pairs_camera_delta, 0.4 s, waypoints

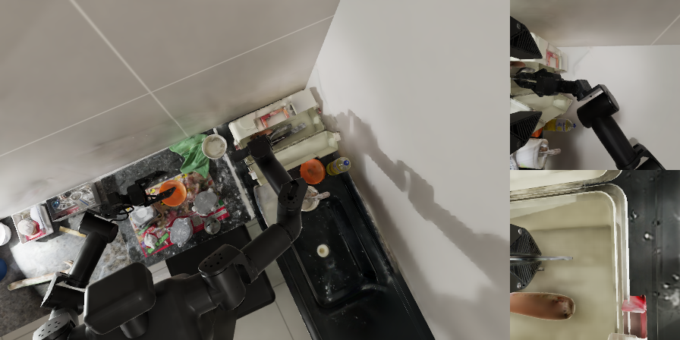R 44 -111 1498, 12 -6 99, -41 -91 0, 5. L -323 41 1221, 91 -41 6, 42 90 -12, 59. Camera 1490, 0 -14 -99

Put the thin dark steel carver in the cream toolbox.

R: position x=+1 y=+1 z=+13 rotation rx=+0.1 ry=+0.2 rz=-0.1 grip=-5 | L: position x=+0 y=+0 z=+0 grip=+1
